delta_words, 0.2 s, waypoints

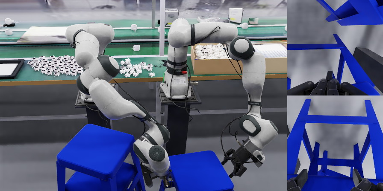R 440 1159 1048, -58 81 -10, 21 2 -98, 89. L 111 1150 986, 15 91 39, -27 -34 90, 0. Camera 891, 0 54 84, 100 0 0

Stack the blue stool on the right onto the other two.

R left 6 down 31 near 9 tipnear 1 cw 1 tipright 2 open 1 L right 16 down 26 near 6 tipright 1
